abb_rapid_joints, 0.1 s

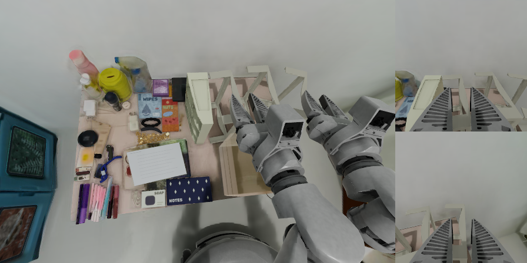R joints -12 15 -11 -87 21 -60 -51, 802 -130 265, 85 -24 -47, -28 -96 0, 42. L joints 14 -7 15 -95 -26 64 39, 799 81 267, 90 3 -44, 4 -100 0, 42. Base. Camera 572 257 677, 32 -11 -94, -7 -99 10
T_ROB_R: MoveAbsJ [-11.7,15.0,-10.5,-87.4,20.9,-59.7,-50.7], vmax, fine, tool0;
T_ROB_R: g_MoveTo 42.0;
T_ROB_L: MoveAbsJ [14.3,-6.8,14.9,-95.0,-25.9,64.1,38.6], vmax, fine, tool0;
T_ROB_L: g_MoveTo 41.8;
Set_base [0.0,0.0,0.0];

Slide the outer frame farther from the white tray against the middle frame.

T_ROB_R: MoveAbsJ [-10.3,14.5,-10.0,-84.2,21.0,-58.3,-49.6], vmax, fine, tool0;
T_ROB_L: g_MoveTo 42.1;
